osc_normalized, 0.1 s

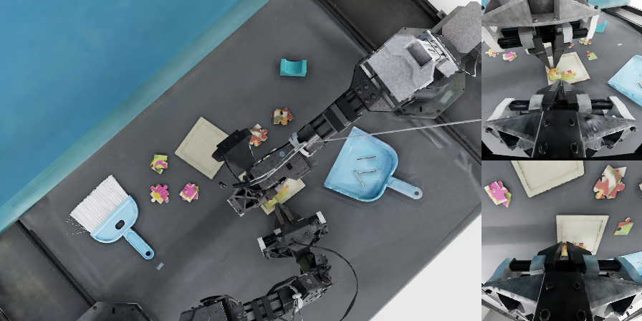R 45 -8 31, -1 3 -100, -6 -100 -3, 7. L -11 -14 16, 84 -28 -47, -32 -95 0, 0. Camera -37 123 1396, 12 -10 -99, -67 -74 0

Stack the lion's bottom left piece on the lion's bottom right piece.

[0.017, -0.070, -0.003, 0.000, 0.000, 0.000, 1.00, -0.002, -0.003, -0.001, 0.000, 0.000, 0.000, 1.00]
